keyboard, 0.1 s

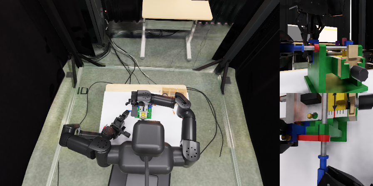R -23 1210 533, 1 97 26, -100 0 6, 9. L -93 1222 455, 55 0 83, 0 100 0, 18. Camera 1337, 1 89 46, 100 -1 0

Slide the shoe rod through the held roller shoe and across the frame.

R> x9 L> d1 x18
